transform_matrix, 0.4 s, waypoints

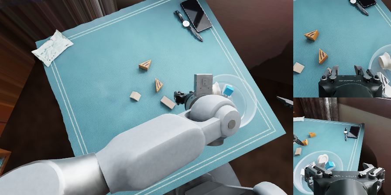R 299 -325 184, 78 24 -58, 27 -96 -4, 102. L 431 -40 95, 39 -17 -90, -40 -92 0, 45. Camera 328 161 764, 21 -10 -97, -41 -91 1
right matrix: 0.566 0.272 0.778 0.299 0.129 -0.962 0.242 -0.325 0.814 -0.037 -0.580 0.184; gripper: 0.102
left matrix: 0.826 -0.402 0.394 0.431 -0.363 -0.915 -0.175 -0.040 0.431 0.002 -0.902 0.095; gripper: 0.045

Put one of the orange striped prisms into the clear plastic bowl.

left matrix: 0.847 -0.345 0.405 0.490 -0.313 -0.938 -0.146 0.020 0.430 -0.003 -0.903 0.068; gripper: 0.048
